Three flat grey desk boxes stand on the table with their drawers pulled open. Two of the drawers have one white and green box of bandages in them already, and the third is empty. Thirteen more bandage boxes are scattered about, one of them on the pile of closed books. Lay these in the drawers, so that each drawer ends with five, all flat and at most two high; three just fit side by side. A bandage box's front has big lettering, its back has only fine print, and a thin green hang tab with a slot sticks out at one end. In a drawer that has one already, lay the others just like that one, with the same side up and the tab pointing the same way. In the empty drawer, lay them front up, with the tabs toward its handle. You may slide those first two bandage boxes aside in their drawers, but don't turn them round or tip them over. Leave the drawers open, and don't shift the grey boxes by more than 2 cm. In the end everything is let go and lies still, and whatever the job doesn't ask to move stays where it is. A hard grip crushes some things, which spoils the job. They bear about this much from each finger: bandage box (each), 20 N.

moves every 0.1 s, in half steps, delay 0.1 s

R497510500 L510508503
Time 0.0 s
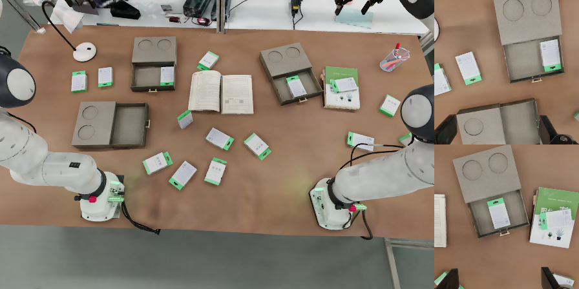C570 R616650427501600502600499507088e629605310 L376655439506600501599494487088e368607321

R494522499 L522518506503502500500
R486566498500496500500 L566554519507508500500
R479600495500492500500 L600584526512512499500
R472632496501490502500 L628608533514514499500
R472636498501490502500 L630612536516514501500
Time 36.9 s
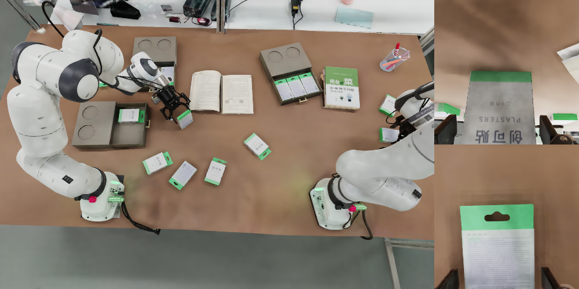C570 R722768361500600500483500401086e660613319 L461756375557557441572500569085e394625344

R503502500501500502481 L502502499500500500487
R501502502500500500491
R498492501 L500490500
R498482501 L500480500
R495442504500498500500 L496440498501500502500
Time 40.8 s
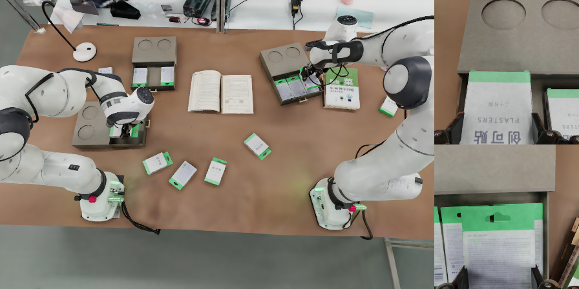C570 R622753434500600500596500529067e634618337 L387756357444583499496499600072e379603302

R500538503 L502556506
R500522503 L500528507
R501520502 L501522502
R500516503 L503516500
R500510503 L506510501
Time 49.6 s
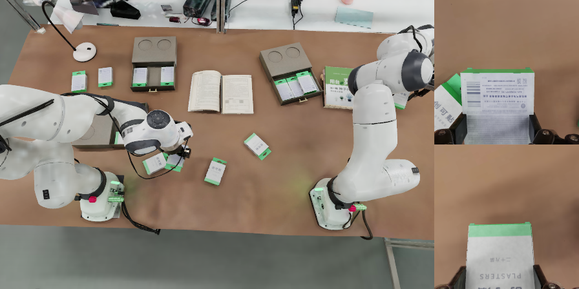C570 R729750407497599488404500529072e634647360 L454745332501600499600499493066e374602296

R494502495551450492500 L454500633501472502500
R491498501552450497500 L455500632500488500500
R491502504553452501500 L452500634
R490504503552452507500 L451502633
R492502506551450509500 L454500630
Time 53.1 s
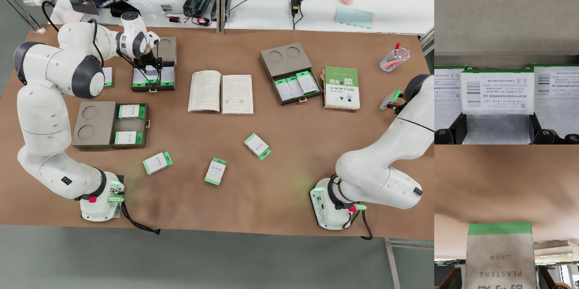C570 R722756409429545554439499421088e678652347 L411760447500600500600500505066e394629348

R498494501496500495500 L501516504
R497484502492500489500 L501508504
R486452508471500464500 L501504502502500499512
R477426512457500445500 L500504500502500499512
R464414522445500429500 L498492501500500500510
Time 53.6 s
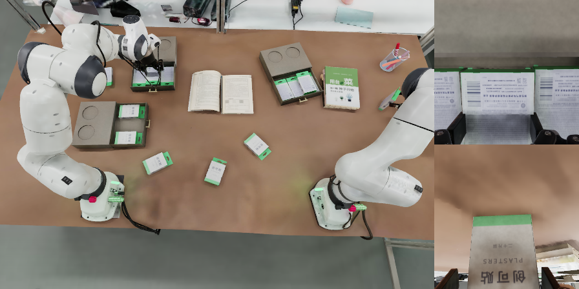C570 R722747410443569544439500421088e664643348 L411762447500600500600500505078e394630348

R462432516441500426500 L500478500
R474462509440500425500 L492444499
R475466511440500425500e351490500 L480418497501498502500
R477484509442500424500e357532518 L439426490507496502509
R481502509442500424500 L405450482510494503509
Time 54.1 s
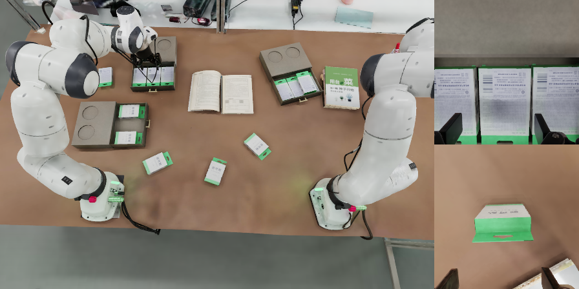C570 R714735416504600497439500421088e622634349 L407747448500600502600500506081e390624344

R486522508442502424500 L369488477514492502506
R482532516442502424500 L363498479516492501500
R483548515444502427500 L359502477516492501500
R484554519445502429500 L362502477514494502500
R486550518458502446500 L364500480515494504500e467484479
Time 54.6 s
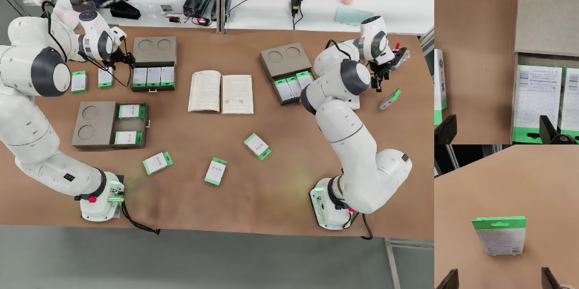C570 R709746418564560452439500420088e597665359 L371745442499599514599499513088e378615336

R489538515470502462500 L364502480515492504500e469488485
R501506509488502484500 L393504482513494501500
R502494506e516484508 L415504485508496501500
R498492501e508466504 L459502495506498501500
R497496500 L487506499
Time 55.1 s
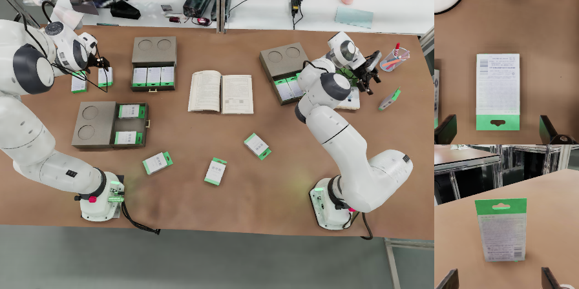C570 R707752420572542444439500421088e598684362 L344746438496597523598500519088e371613333

L504506502
L498504501
hold
R498494501
hold
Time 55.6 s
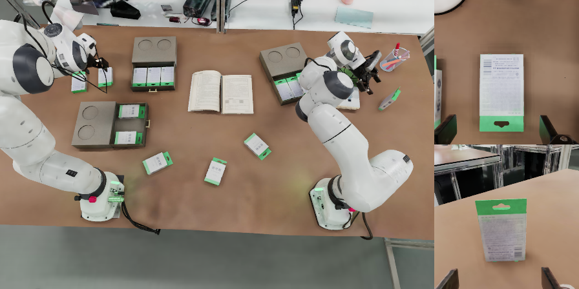C570 R707751420572542445439501421088e598681362 L344746438496597524598500519088e371613334

hold
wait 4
R510498493 L499510508
R519498486500498500500 L497518517
R546506464 L494552532
R565514447500496500500 L491576541
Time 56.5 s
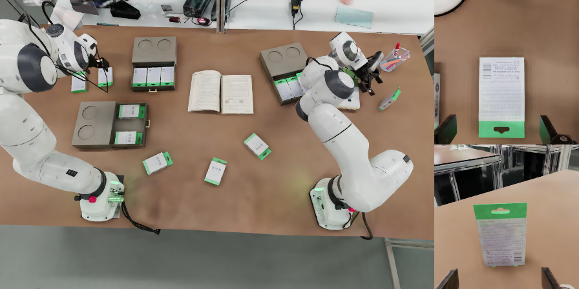C570 R712752417572542445439500421088e598680362 L344751441496597524598500518088e371616338

R562522452e507486502 L492578536
R545524470e514488505 L496558525
R524516485 L501530512
R521508485 L498524507
R513508491 L499518506
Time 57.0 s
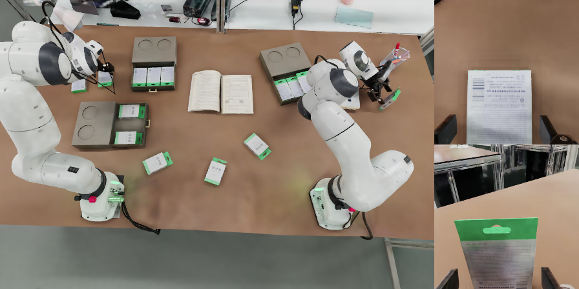C570 R723756408572542445440500420088e600679363 L342766447495597523598500519088e371625349

R508506494 L501510504
R504502499500500500479 L501502502500500500479
R504500499500500500479 L500500500500500500479
R503500500500500500481e506492501 L500500500500500500482
R501500502500498500491e504492502 L500500500500500500491
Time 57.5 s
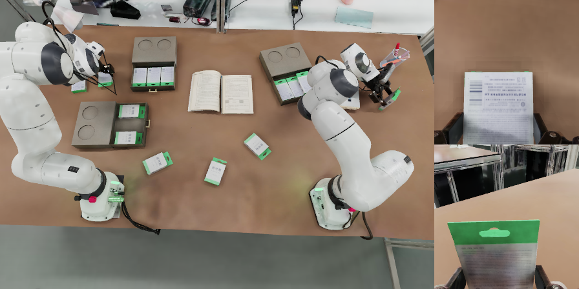C570 R724757407573541445440500420067e600678363 L342767447495597524598500519067e371626350

R501492502 L500490500
R503480500 L500480500
R497442502501498502500 L504440499
R492408506502494503500 L509408496
R464404529507472512500 L548402495499502498500
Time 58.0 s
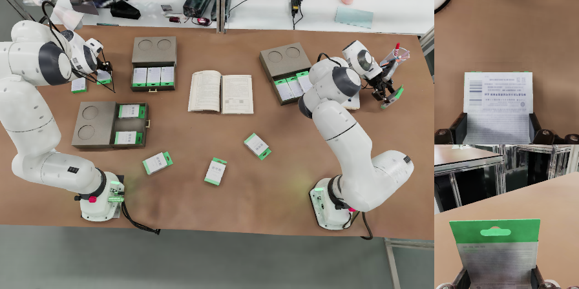C570 R724746408573543447441500419067e598670359 L343756448496597524598500518066e372623346

R441422551510450520500 L581420493498504501500
R410462563512430531500 L620462494498508501500
R402484566512420536500 L634486496498508501500
R403500564508418541500 L635500498500508500500
R405500557500418540500 L636500500501510502500
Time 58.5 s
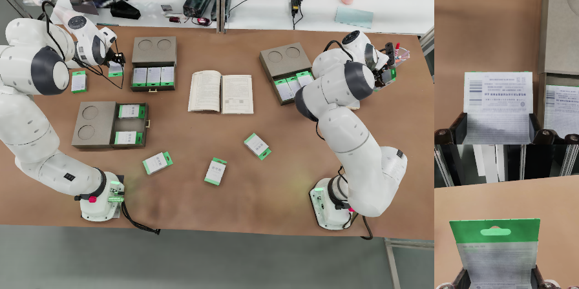C570 R701737427574568500501499400067e593641343 L374746448498597524599499511066e380616337

R396502554491418541500 L626500500501508502500
R392502549487418539500 L613500502498506501500
R392504539481418539500 L566506502
R398506530479424533500 L531514502498502501500
R437504519487452519500 L500512500
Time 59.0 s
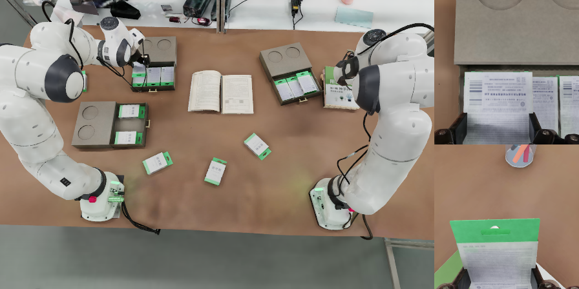C570 R673736438532590530570499429067e617615330 L398747447499597523600500505066e388617336

R432508515482454516500
R444510509484462509500 L500496500
R427496512480454517500
R458498503484464509500
R419500505475450513500
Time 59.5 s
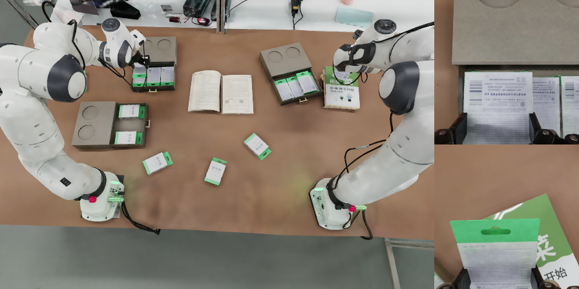C570 R657737441510597523591500459067e627613329 L398748448499597524600500505066e389618337

R400502499466426508500
R372500494459422508500
R381498493460426502500
R383504476459446495500
R380500471459466491500
